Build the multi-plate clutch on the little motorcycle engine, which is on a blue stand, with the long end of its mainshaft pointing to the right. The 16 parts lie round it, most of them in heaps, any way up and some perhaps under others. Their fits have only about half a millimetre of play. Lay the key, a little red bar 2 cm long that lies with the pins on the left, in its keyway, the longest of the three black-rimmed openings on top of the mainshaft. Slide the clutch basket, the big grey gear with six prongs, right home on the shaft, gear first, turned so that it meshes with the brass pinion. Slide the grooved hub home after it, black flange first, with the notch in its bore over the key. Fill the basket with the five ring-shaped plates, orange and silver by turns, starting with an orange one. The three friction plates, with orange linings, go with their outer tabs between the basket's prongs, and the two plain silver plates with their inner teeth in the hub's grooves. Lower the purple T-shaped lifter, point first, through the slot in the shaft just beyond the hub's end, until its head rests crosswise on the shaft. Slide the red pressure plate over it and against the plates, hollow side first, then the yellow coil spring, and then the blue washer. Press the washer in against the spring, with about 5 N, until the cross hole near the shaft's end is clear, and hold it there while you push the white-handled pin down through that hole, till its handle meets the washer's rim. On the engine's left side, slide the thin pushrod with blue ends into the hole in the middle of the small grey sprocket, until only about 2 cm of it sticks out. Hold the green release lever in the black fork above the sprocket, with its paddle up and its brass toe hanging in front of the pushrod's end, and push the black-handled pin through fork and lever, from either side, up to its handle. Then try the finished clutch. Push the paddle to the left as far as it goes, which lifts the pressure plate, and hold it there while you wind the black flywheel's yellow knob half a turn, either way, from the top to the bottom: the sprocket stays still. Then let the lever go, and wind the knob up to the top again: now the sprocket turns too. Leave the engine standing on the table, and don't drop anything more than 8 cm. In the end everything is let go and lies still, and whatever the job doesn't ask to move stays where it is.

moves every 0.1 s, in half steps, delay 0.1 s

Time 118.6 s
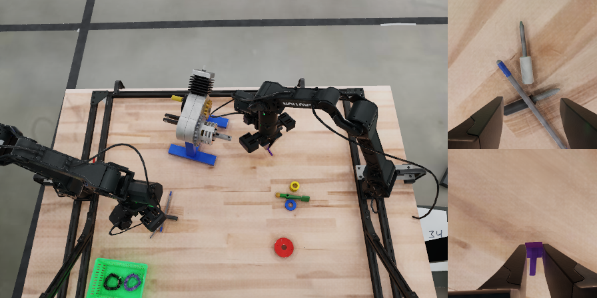C567 R532754359503597477582511557011 L440748299522595476431532564039

R496454567550462568490
R467436551551464567490
R435418518551468564490
R418408498549470563490
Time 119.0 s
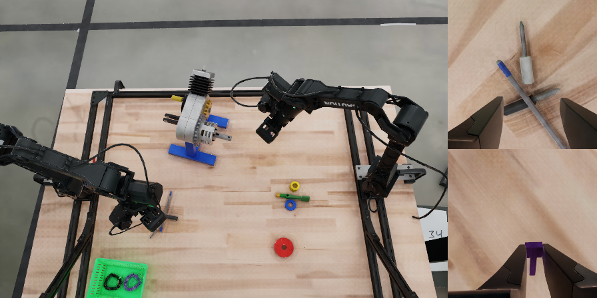C567 R529744372460592505556520580011 L440748299522595476431532564039

R407406476544478556490
R405408467539482549490
R407412455535488543490
R408414451532490540490
